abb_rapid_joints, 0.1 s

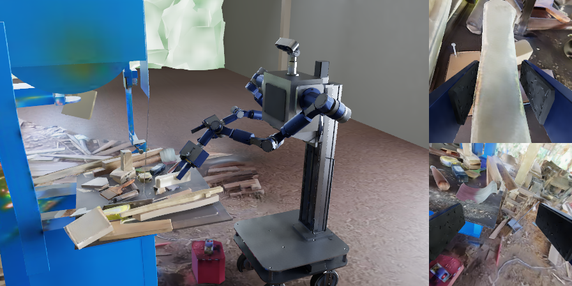R joints -138 68 121 -146 33 34 -15, 388 -405 115, 93 -1 -36, 10 -95 31, 86. L joints -121 -124 134 -51 40 76 -68, 629 51 89, 70 13 -70, 19 -98 1, 43. Camera 1030 1677 860, -32 -88 -34, -94 34 0
T_ROB_R: MoveAbsJ [-138.1,68.4,120.9,-145.5,32.9,33.8,-14.6], vmax, fine, tool0;
T_ROB_R: g_MoveTo 86.0;
T_ROB_L: MoveAbsJ [-121.5,-124.0,134.2,-50.8,39.8,76.1,-67.8], vmax, fine, tool0;
T_ROB_L: g_MoveTo 43.0;

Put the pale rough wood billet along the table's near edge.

T_ROB_L: MoveAbsJ [-112.9,-116.6,137.3,-71.6,34.2,77.0,-51.5], vmax, fine, tool0;
T_ROB_L: g_MoveTo 0.0;
